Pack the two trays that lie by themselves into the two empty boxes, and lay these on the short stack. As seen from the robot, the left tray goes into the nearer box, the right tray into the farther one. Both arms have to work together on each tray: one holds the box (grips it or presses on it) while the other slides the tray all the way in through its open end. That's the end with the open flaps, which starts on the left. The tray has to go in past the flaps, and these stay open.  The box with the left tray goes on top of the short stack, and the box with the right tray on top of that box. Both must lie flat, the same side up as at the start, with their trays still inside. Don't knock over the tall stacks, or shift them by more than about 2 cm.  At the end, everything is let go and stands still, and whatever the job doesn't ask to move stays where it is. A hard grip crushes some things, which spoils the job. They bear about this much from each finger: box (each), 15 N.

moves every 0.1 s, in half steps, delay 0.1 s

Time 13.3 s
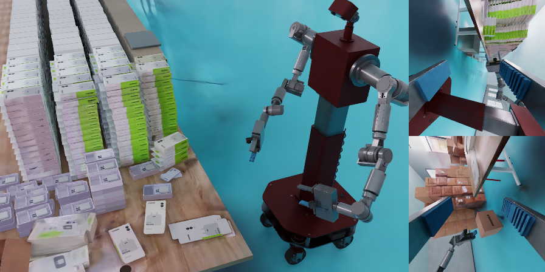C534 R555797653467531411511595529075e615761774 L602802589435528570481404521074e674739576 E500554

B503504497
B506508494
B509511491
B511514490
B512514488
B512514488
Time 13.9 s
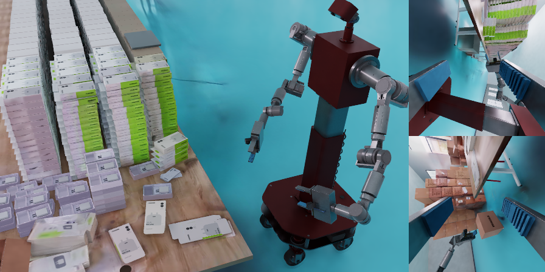C534 R553797652465531411511595529075e615761771 L599802587436528571481404521074e671739573 E500554

B512514488
B511514488
B511515488
B511515488
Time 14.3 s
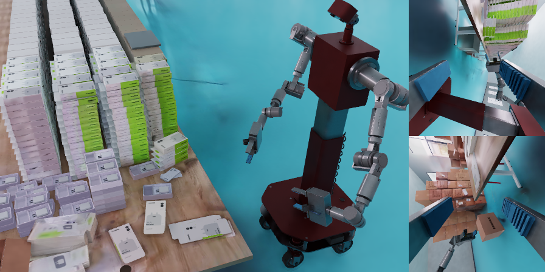C534 R550797650464531412512595528075e615761768 L594802584437528573482404521074e666739569 E500554

B512515488
B512514488
B512514488
B511514489
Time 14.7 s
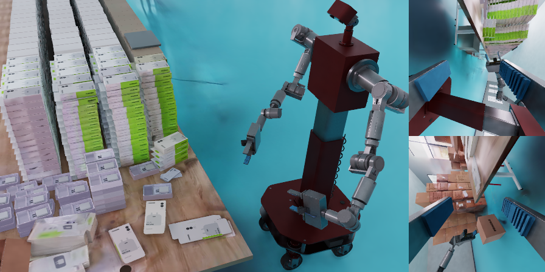C534 R546797648461531413512595528075e614761764 L589802581439528574482404522074e660739563 E500554

B511514489
B511514488
B511514488
B511515488
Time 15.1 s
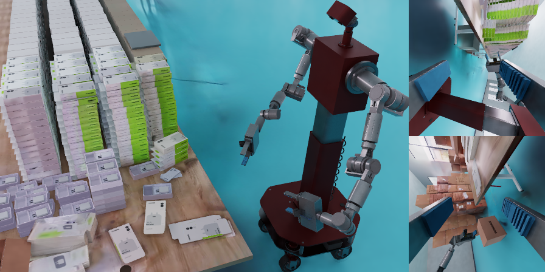C534 R543797646459531414513595528075e614761761 L584802578441528576483404522074e655739559 E500554

B512515488
B512515488
B512514488
B511514489
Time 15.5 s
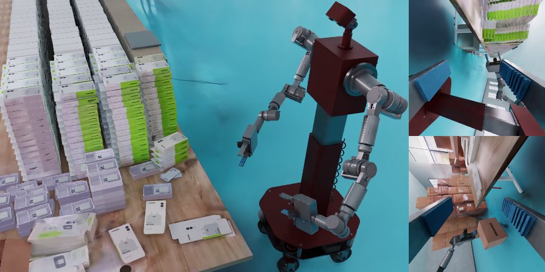C534 R540797644457531415514595527075e614761757 L579802575443528577484404523074e650739554 E500554

B511514489
B511514489
B511514488
B511514488
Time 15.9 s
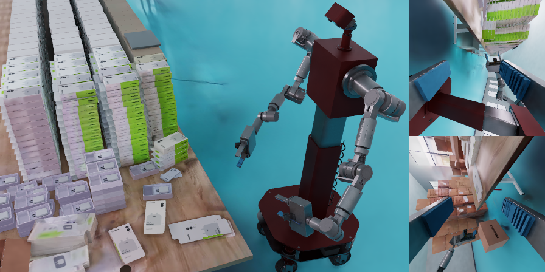C534 R537797643455531416514595527075e613761754 L575802573445528579484404523074e645739550 E500554

B511515488
B511515488
B512515488
B512514488
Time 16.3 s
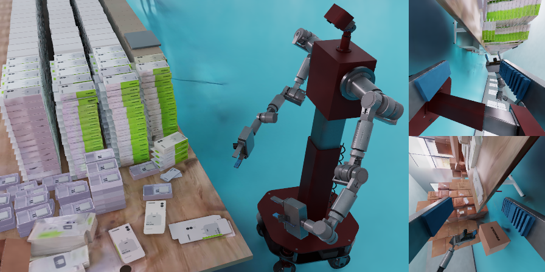C534 R533797641453531417515595527075e613761750 L569802570447528580485404523074e639739546 E500554

B512514489
B511514489
B511514489
B511515488
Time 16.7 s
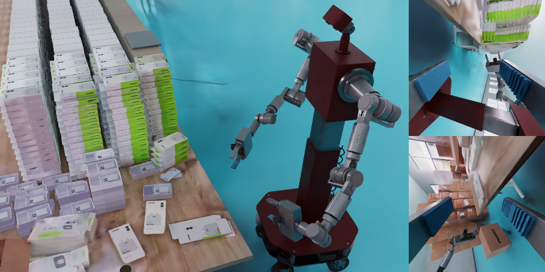C534 R530797640451531419516595526075e612761747 L564802567449528581485404524074e633739542 E500554

B511515488
B511515488
B511514488
B511514488
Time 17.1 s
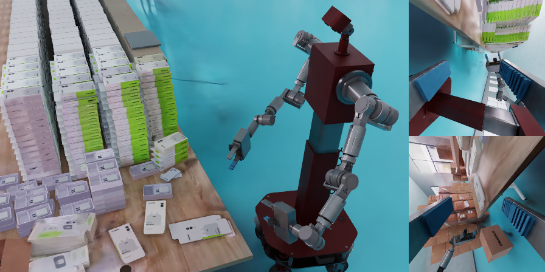C534 R526797638449531420516595526075e611761743 L559802565451528583486404524074e627739538 E500554

B512514488
B512514488
B512515488
B511515488
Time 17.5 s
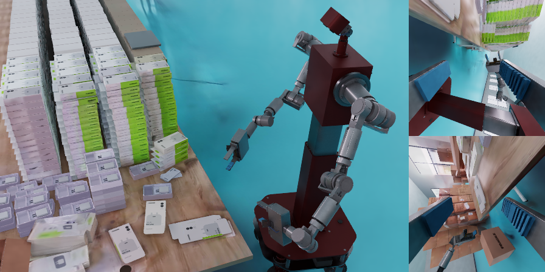C534 R523797637447531421517595526075e610761740 L553802563453528584486404524074e621739534 E500554

B511515488
B511514489
B511514489
B511514489
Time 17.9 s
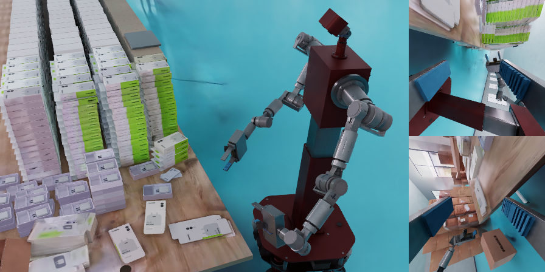C534 R520797636445531422518595525075e609761736 L549802561455528585487404525074e616739531 E500554

B511514488
B511515488
B511515488
B511515488
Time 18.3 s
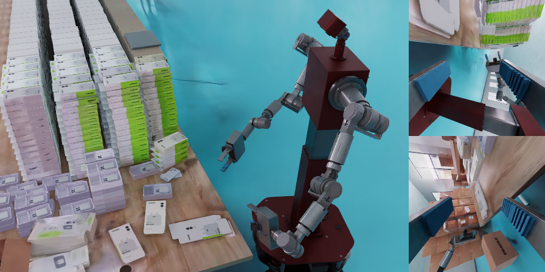C534 R516797634443531424518595525075e608761733 L544802559457528586488404525074e610739527 E500554

B511514488
B511514488
B511514489
B511514489
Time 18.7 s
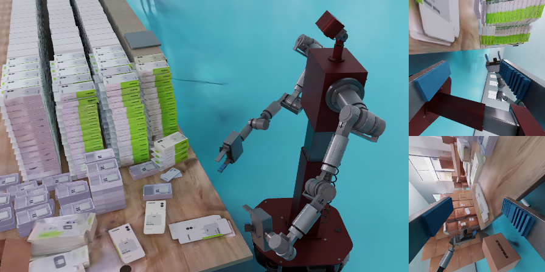C534 R512797633441531425519595524075e607761729 L538802557459528587488404525074e603739523 E500554

B512515488
B512515488
B512515488
B511515488
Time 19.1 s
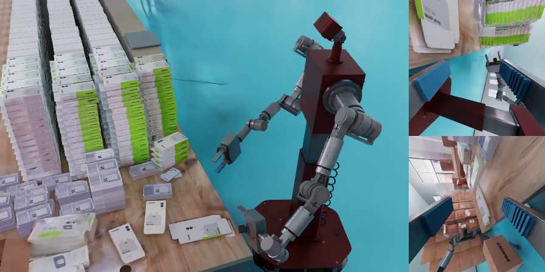C534 R509797632439531427519595524075e606761726 L532802556462528588489404526074e596739520 E500554

B511514488
B511514488
B511514489
B511514489
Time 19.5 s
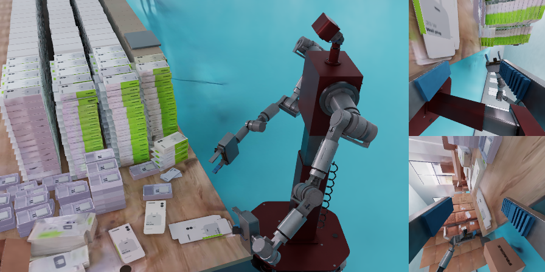C534 R506797631438531428520595523075e605761723 L527802555464528589489404526074e591739517 E500554

B511514489
B511514488
B511515488
B511515488
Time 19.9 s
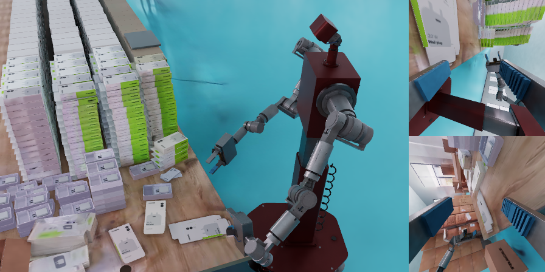C534 R502797630436531430521595523075e603761719 L521802553466528590490404526074e584739514 E500554

B511515488
B511514488
B511514488
B511514488
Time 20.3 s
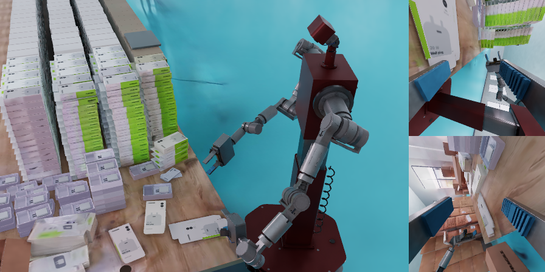C534 R498797630434531431521595522075e602761716 L516802552468528590491404526074e578739512 E500554

B511515488
B511515488
B511515488
B511514489
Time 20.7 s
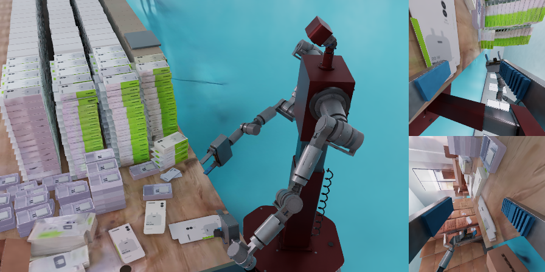C534 R494797629432531433522595522075e600761713 L510802551470528591491404527074e570739509 E500554

B511514489
B511514489
B511514488
B511515488
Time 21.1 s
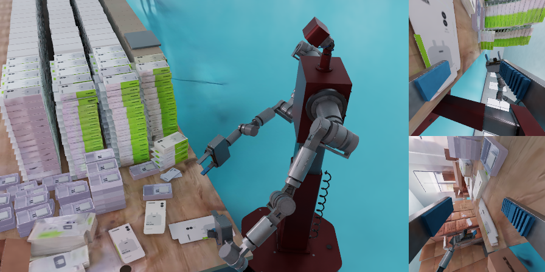C534 R491797628431531435522595521075e599761710 L505802550473528592492404527074e564739506 E500554

B511515488
B511515488
B511514488
B511514488
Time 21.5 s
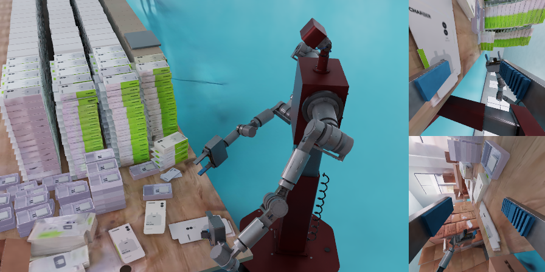C534 R487797628429531437523595521075e597761706 L499802549475528593493404527074e557739504 E500554

B511514488
B511514489
B511515489
B511515489
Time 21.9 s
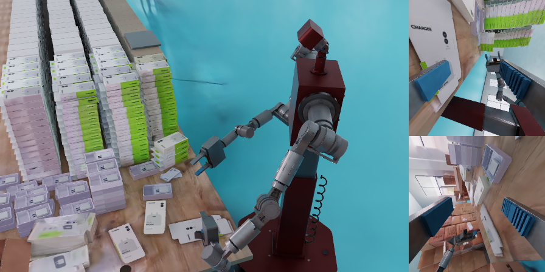C534 R483797628428531438523595520075e595761703 L493802548477528593493404527074e550739502 E500554

B511515488
B511514488
B511514488
B511514488
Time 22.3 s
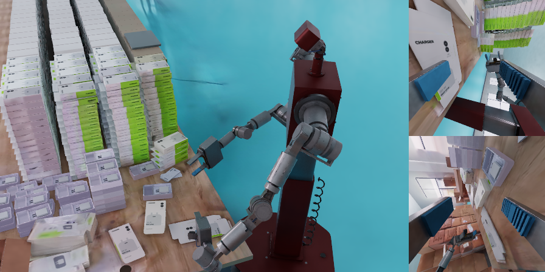C534 R480797627426531440524595519075e593761700 L488802548479528594494404527074e544739500 E500554

B511514488
B511515488
B511515488
B510515488
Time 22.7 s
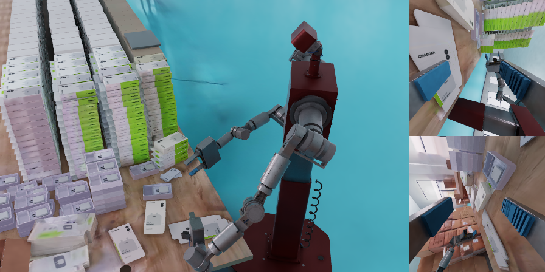C534 R476797627425531442524595519075e591761697 L482802548482528594495404527074e537739499 E500554

B511514488
B511514489
B511514489
B511514489
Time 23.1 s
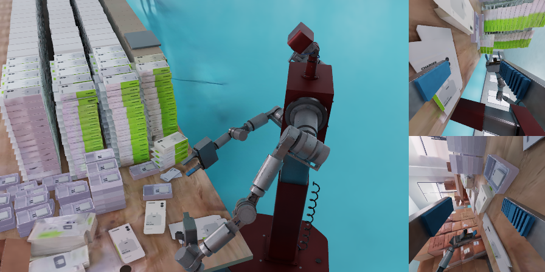C534 R473797627423531444525595518075e590761695 L477802547484528595495404528074e531739497 E500554

B511515488
B511515488
B511515488
B510514488
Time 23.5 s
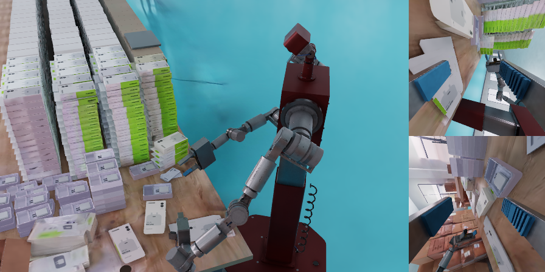C534 R469797627422531445525595518075e588761692 L472802547486528595496404528074e524739496 E500554

B510514488
B510514488
B511514488
B511515488
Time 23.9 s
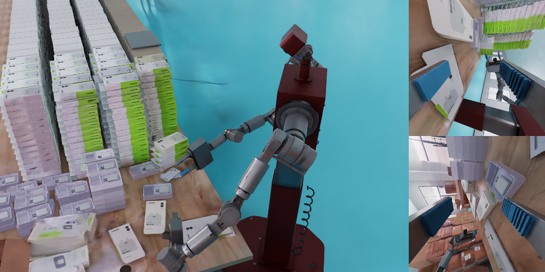C534 R466797627421531447525595517075e586761689 L466802547489528595497404528074e517739494 E500554

B511515488
B511515489
B511514489
B511514488
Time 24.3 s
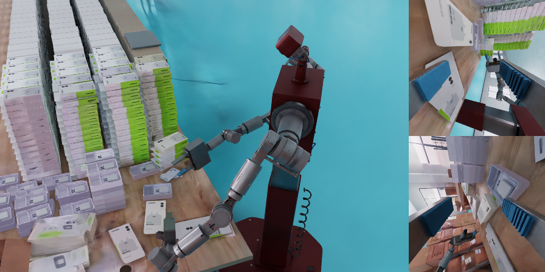C534 R462797627419531450526595516075e583761686 L460802547491528596498404528074e509739493 E500554

B511514488
B511514488
B511515488
B511515488
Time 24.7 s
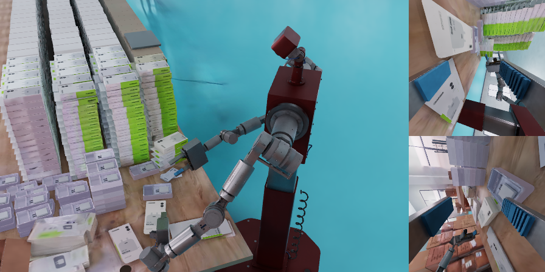C534 R458797628418531452526595516075e581761683 L454802548494528596498404528074e502739492 E500554

B510515488
B510514489
B507510492
B504506495
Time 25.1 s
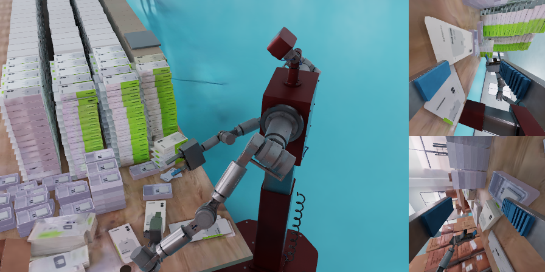C534 R454797628417531454527595515075e579761680 L448802548496528596499404528074e496739492 E500554

hold
hold
hold
hold
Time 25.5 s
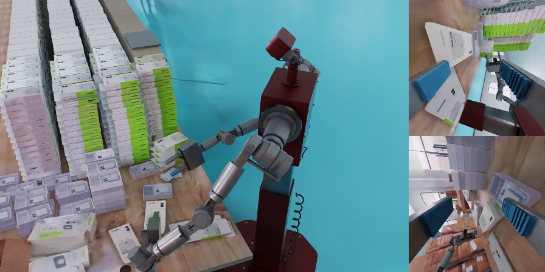C534 R454797628417531454527595515075e578761679 L447802548497528596499404528074e494740491 E500554

R492506495 L499508496
R485514488 L497516493
R482516485500498500500 L497520493
R481518488e474514503 L497520493503498501500
R481516488 L498520494
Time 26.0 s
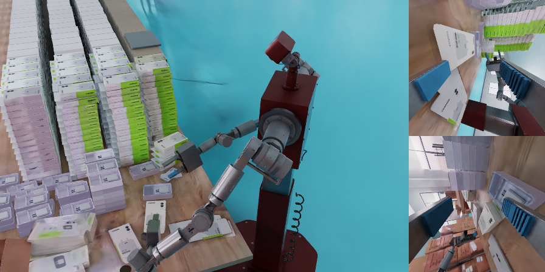C534 R450800626417531454527595515075e575763678 L447804547496527596499404527074e494743491 E500554

R482516487 L496520495
R488512490 L498514494
R486512490 L499514498502500499500
R484510491e475498503 L499514503
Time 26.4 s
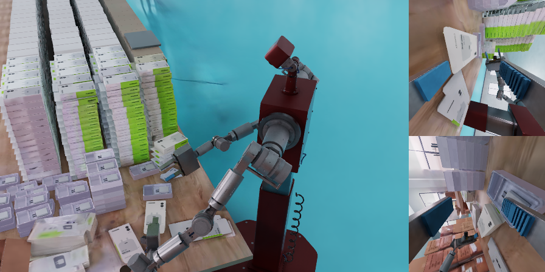C534 R447803624417531454527595515075e571765677 L446808546496527596499404527074e494747490 E500554

R486512490e480508503 L499516503503500501500
R486510492 L501512502
R490508495 L501512502
R492506495 L500508504
